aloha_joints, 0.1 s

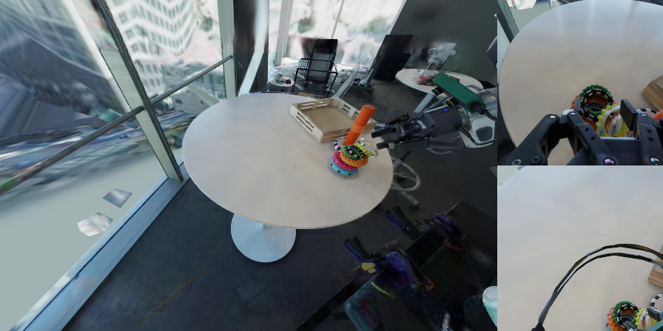R joints -11 -4 -14 -153 81 129 41, 456 -46 151, 53 61 -59, 76 -65 1, 55. Camera 279 510 466, 60 -34 -72, -47 -88 2
[-0.191, -0.070, -0.251, -2.668, 1.405, 2.256, 0.714, 0.63]

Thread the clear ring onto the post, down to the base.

[-0.181, -0.050, -0.244, -2.671, 1.448, 2.261, 0.686, 0.61]
